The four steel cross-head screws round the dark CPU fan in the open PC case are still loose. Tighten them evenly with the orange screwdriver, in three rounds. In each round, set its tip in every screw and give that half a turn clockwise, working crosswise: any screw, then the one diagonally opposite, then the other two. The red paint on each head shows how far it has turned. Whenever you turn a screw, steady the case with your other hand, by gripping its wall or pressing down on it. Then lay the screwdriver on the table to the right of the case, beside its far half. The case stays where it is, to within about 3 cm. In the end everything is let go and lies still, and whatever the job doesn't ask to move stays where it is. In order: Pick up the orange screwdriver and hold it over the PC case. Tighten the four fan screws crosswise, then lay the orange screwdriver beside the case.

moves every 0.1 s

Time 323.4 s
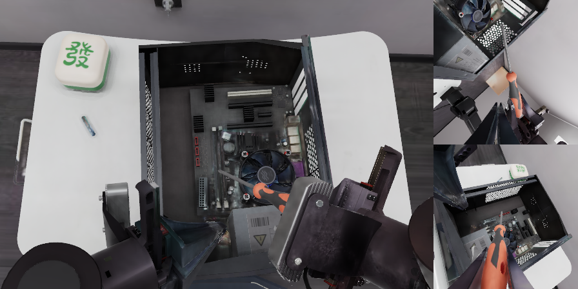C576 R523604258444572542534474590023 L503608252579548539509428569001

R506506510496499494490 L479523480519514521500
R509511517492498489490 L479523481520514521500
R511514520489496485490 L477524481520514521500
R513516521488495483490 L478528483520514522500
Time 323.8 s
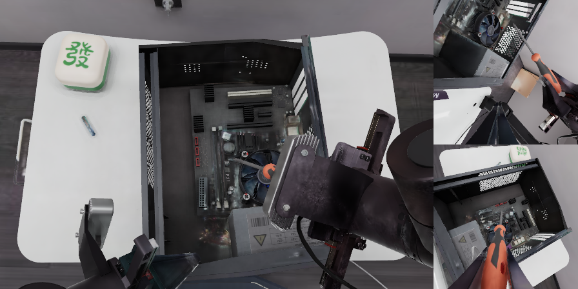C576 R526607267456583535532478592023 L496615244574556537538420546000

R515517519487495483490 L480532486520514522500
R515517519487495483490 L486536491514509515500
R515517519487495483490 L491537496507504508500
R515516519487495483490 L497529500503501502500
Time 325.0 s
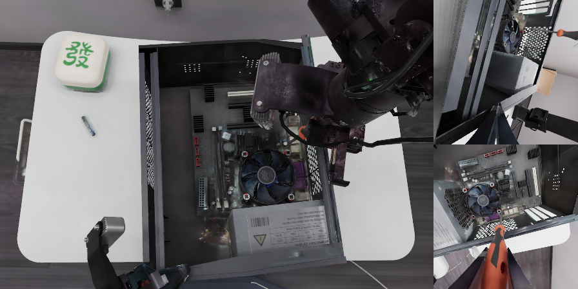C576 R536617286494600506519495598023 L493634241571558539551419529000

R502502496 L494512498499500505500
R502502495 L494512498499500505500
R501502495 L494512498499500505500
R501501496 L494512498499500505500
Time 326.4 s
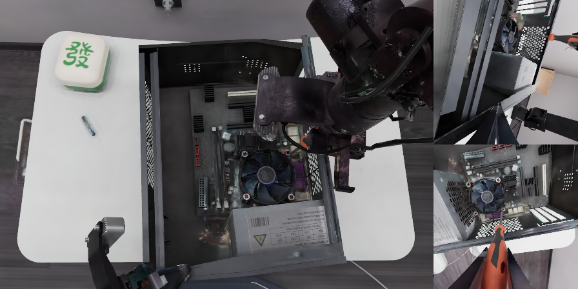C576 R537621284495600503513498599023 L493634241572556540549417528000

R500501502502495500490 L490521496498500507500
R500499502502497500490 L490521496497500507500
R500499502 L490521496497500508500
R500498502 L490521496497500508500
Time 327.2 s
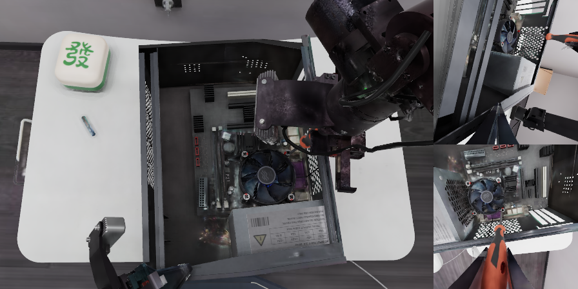C576 R537621284495600504509497600023 L493634241573555541548417527000

L489521496497500508500
L489521496497500508500
L489521496497500509500
L489521496497500509500
L489521496497500509500
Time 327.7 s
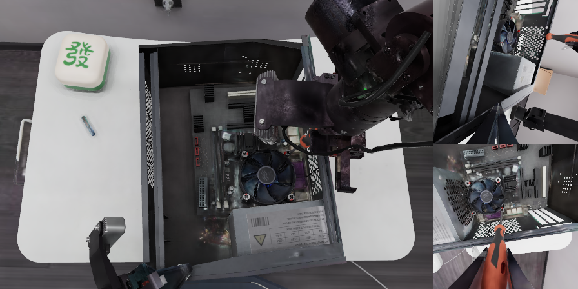C576 R537621284495600504509497600023 L493634241573555541548417527000

R499500501 L489521496497500508500
R498501502 L489521496497500508500
R498501501 L489521496497500508500
R499502501 L489521496497500509500
R499503500 L489521496497500509500
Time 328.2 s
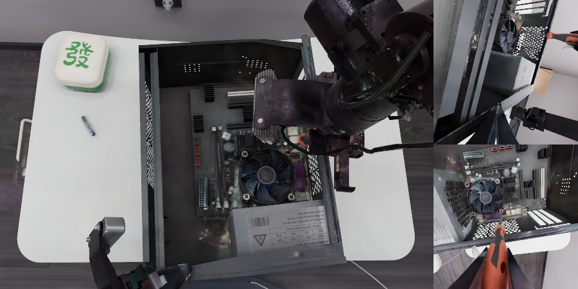C576 R536621284495600505509496600023 L493634242573555541548417527000

R500503500 L489521496497500509500
R500504500 L489521496497500509500
R500504500 L489521496497500508500
R500503500 L489521496497500508500
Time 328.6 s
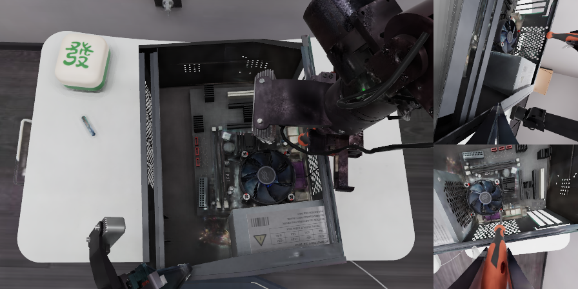C576 R536621285495600505509496600023 L493634242573555540548417528000

R500503500 L489521496497500508500
R500504500 L489521496497500509500
R500503499 L489521496497500509500
R500502500 L489521496497500508500
L489521496497500508500
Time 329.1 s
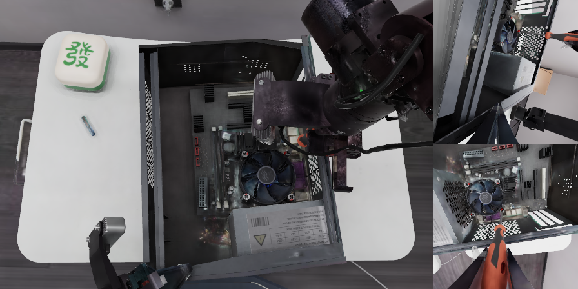C576 R536622284495600504509496600023 L493634242573555540548417528000

R500501500 L489521496497500508500
R500501500 L489521496497500509500
R500502500 L489521496497500509500
R500503500 L489521496497500509500
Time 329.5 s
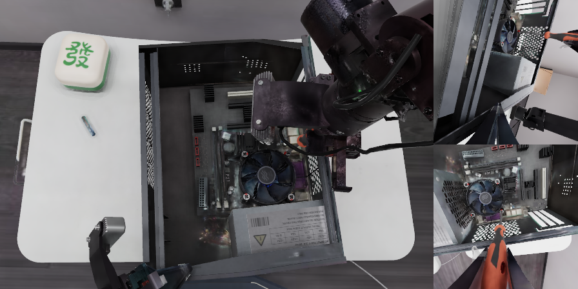C576 R536623285495600504509496600023 L493634242573555540548417528000

R500504500 L489521496497500508500
R500504500 L489521496497500508500
R500503500 L489521496497500508500
R500502501 L489521496497500509500
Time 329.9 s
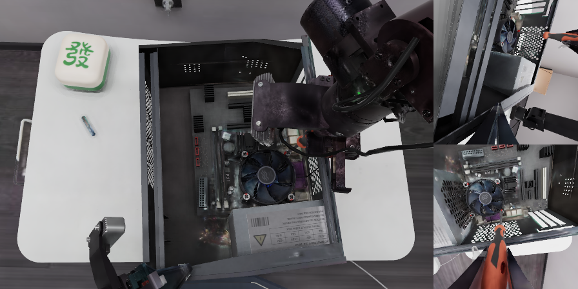C576 R536623284495600504509496600023 L493634242573555540548417528000

R500502501 L489521496497500509500
R500502501 L489521496497500509500
R500502501 L489521496497500508500
R500502501 L489521496497500508500
R500502501 L489521496497500508500
L489521496497500509500
R500502500499523502490 L489521496497500509500
R500502500497545503490 L489521496497500509500
R499502500496562504490 L489521496497500508500
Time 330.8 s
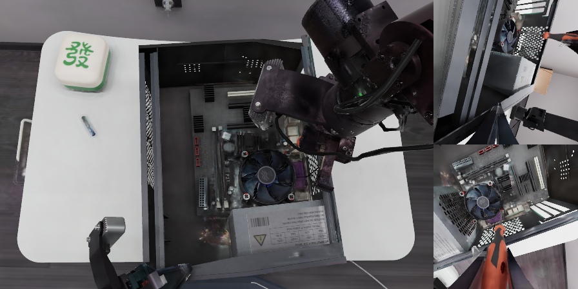C576 R536623284494600504541498591023 L493634242573555540548417528000

R499502500495568504490 L489521496497500508500
R499502500495571505490 L489521496497500508500
R499502501495572505490 L489521496497500509500
R499502501495572505490 L489521496497500509500
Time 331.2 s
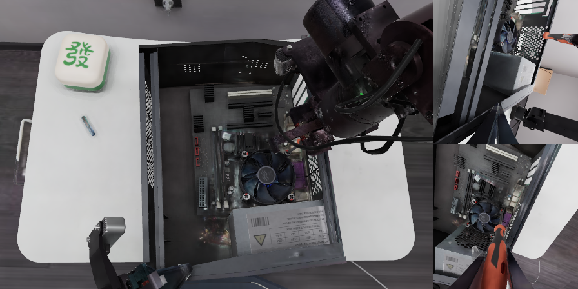C576 R536623283493600504596506529023 L493634242573555540548417528000

R498502501495571504490 L489521496497500509500
R498502501495571504490 L489521496497500508500
R498502500495572505490 L489521496497500508500
R498502500495572505490 L489521496497500508500
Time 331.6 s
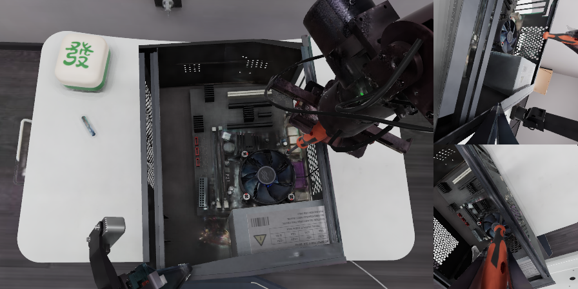C576 R535623283492600505583509444023 L493634242573555540548417528000

R498502501495572505490 L489521496497500509500
R498502501495571505490 L489521496497500509500
R498502501495571505490 L489521496497500509500
R499502501495566504490 L489521496497500508500
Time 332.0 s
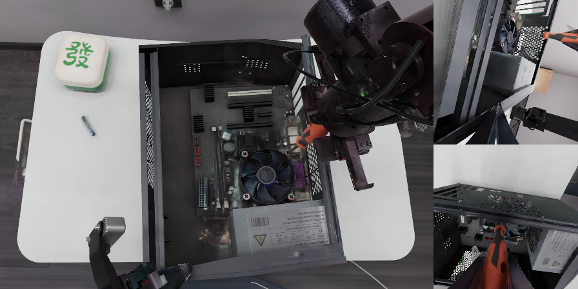C576 R535623283492599506510507401023 L493634242573555540548417528000

R499502501495561504490 L489521496497500508500
R499498500497538503490 L489521496497500508500
R498495500498517501490 L489521496497500509500
R499492500499505500490 L489521496497500509500
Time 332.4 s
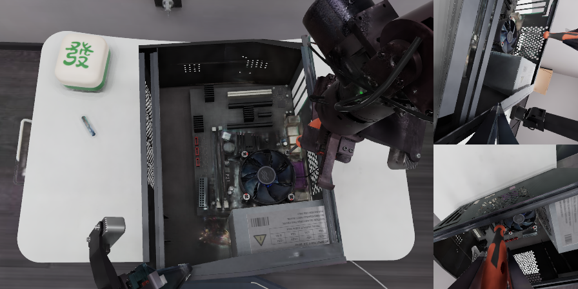C576 R534623284492600506469503405022 L493634242573555540548417528000

R499489499 L489521496497500508500
R500489498501484499490 L489521496497500508500
R501491497502466498490 L489521496497500508500
R499494494503453497490 L489521496497500509500
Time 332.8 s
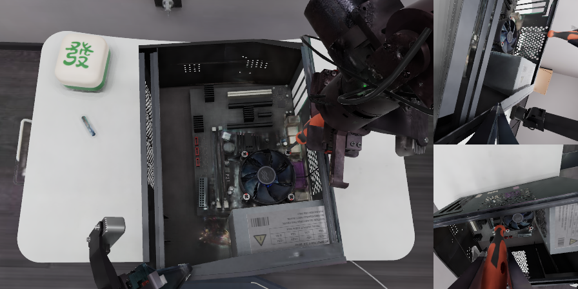C576 R534620284492599506492506400023 L493634242573555540548417528000

R497496493503448496490 L489521496497500509500
R493496489504441496490 L489521496497500509500
R491497485504435496490 L489521496497500508500
R489497482504432496490 L489521496497500508500
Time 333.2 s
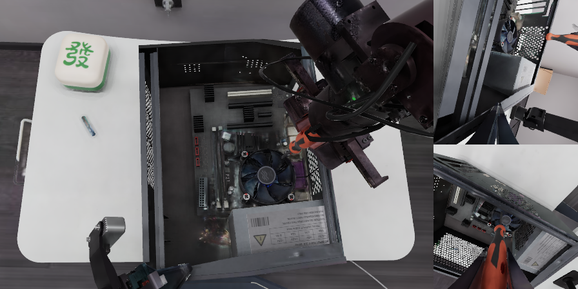C576 R531620280491600504561508421023 L493634242573555540548417528000

R487496481505432497490 L489521496497500508500
R485496480505432497490 L489521496497500509500
R483496480505431497490 L489521496497500508500
R484496481505432498490 L489521496497500508500
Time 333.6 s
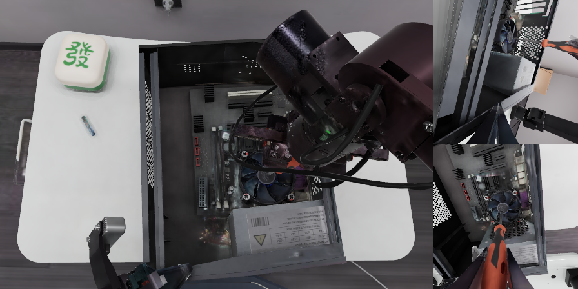C576 R526621273492600502599508494023 L493634242573555540548417528000

R485496481505432498490 L489521496497500509500
R487496484506432498490 L489521496497500509500
R488496485506432498490 L489521496497500509500
R492497490506432498490 L489521496497500508500
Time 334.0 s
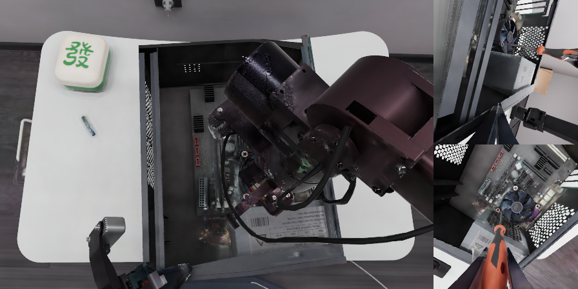C576 R521621267493600501570505571023 L493634242573555540548417528000

R495498494506432498490 L489521496497500508500
R498500498506437498490 L489521496497500508500
R500500500506441499490 L489521496497500509500
R500499500504463499490 L489521496497500509500
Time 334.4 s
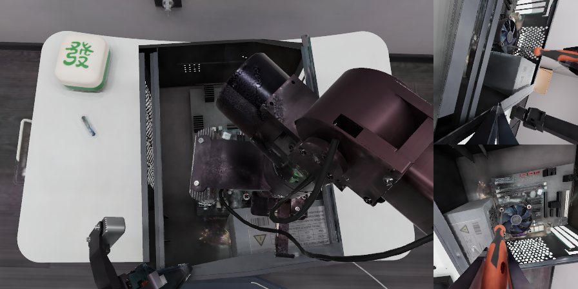C576 R519622267494600501505499600023 L493634242573555540548417528000

R500498500502483500490 L489521496497500509500
R501497499501495500490 L489521496497500508500
R501497499 L489521496497500508500
R501497499 L489521496497500508500
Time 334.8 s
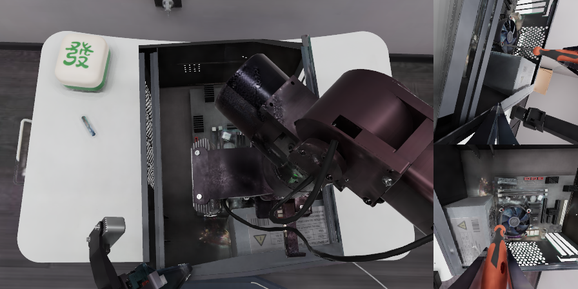C576 R519622267494600502496498600023 L493634242573555540548417528000

R501496499 L489521496497500509500
R501497499 L489521496497500509500
R501498499 L489521496497500508500
L489521496497500508500
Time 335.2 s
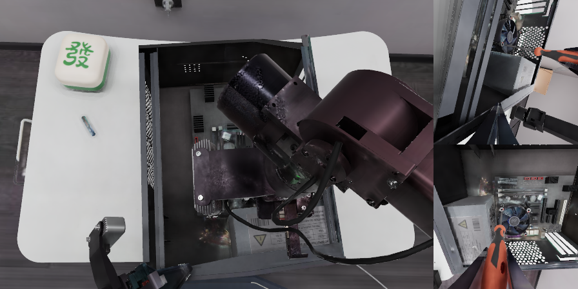C576 R520621267494600502495498600023 L493634242573555540548417528000

L489521496497500508500
L489521496497500509500
L489521496497500509500
R498500500 L489521496497500509500
R496501500 L489521496497500508500
R497501500 L489521496497500508500
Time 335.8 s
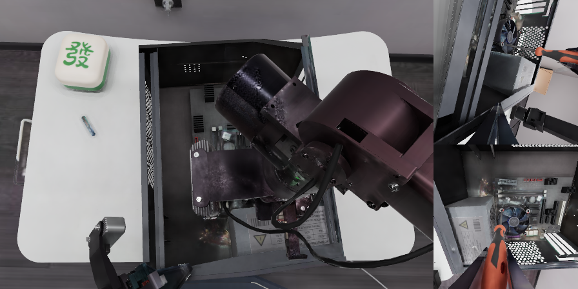C576 R519621267493600503494497600023 L493634242573555540548417528000

R498502500 L489521496497500508500
R499503500 L489521496497500508500
R499504500 L489521496497500509500
R500504501 L489521496497500509500
R500504501 L489521496497500509500
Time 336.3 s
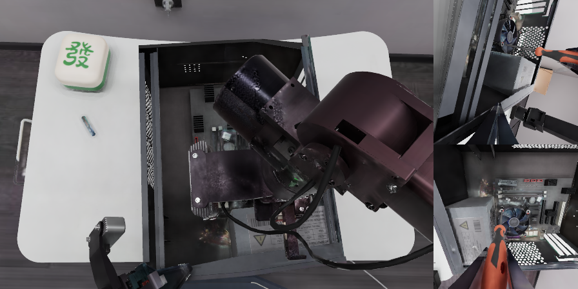C576 R519621267493600503494497600023 L493634242573555540548417528000

R500504501 L489521496497500508500
R500504501 L489521496497500508500
R500504501 L489521496497500508500
R500504500 L489521496497500509500
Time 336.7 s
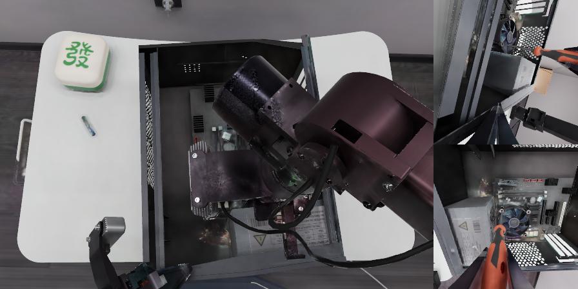C576 R519622267493600502494497600023 L493634242573555540548417528000

R500503500 L489521496497500509500
L489521496497500509500
L489521496497500508500
R500502500 L489521496497500508500
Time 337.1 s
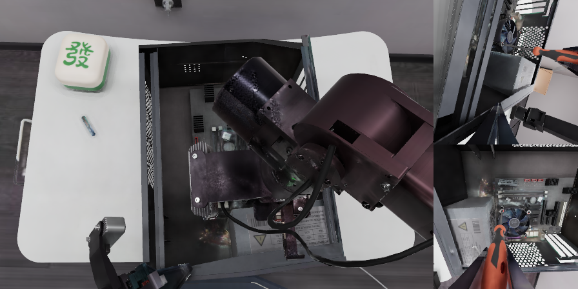C576 R519622267493600502494497600023 L493634242573555540548417528000

R500503500 L489521496497500508500
R500503500 L489521496497500508500
R499503501 L489521496497500509500
R499504501 L489521496497500509500
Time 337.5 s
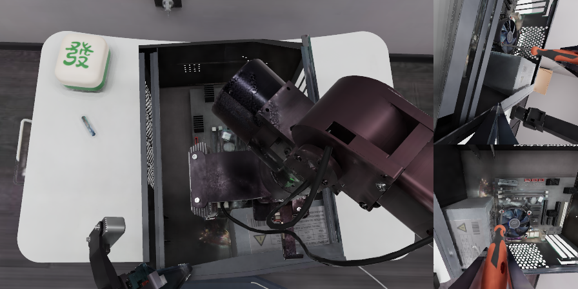C576 R519623267493600502494497600023 L493634242573555540548417528000

R499503501 L489521496497500509500
R500502500 L489521496497500508500
R500502500 L489521496497500508500
R500502500 L489521496497500508500
R500502500 L489521496497500509500
R500502500 L489521496497500509500
R500502501 L489521496497500509500
R500502500 L489521496497500508500
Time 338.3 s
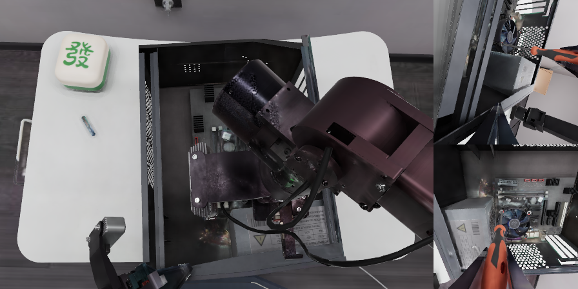C576 R519623267493600502495497600023 L493634242573555540548417528000

R500502500498522501490 L489521496497500508500
R500502500496545502490 L489521496497500508500
R499502500495561502490 L489521496497500509500
R499502500494567503490 L489521496497500509500
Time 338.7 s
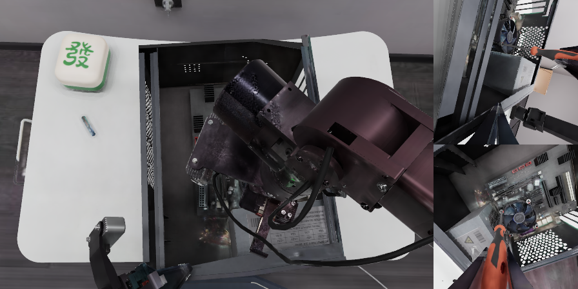C576 R519623266493600502547502588023 L493634242573555540548417528000

R499502500494569503490 L489521496497500509500
R499502500494569503490 L489521496497500508500
R499502500494570502490 L489521496497500508500
R499502500494570502490 L489521496497500508500
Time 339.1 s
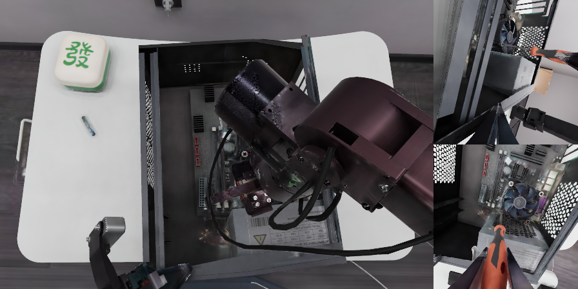C576 R519623265491600502597508523023 L493634242573555540548417528000

R499502500493570503490 L489521496497500508500
R498502499493570503490 L489521496497500509500
R498502499493570503490 L489521496497500509500
R498502500494570502490 L489521496497500509500
